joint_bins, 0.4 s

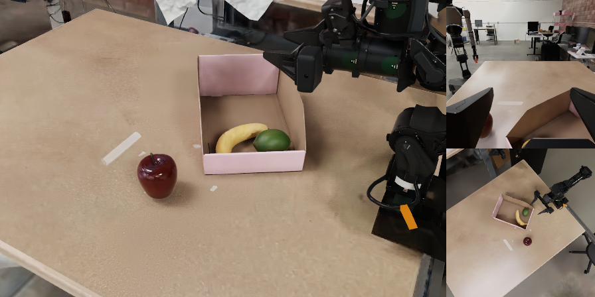R joints 1 16 14 -4 -1 0, 254 7 289, 99 3 -12, 3 -100 0, 81. Camera 9 638 607, 38 -68 -63, -87 -49 2

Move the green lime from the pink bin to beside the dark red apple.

71 154 141 106 57 105 255
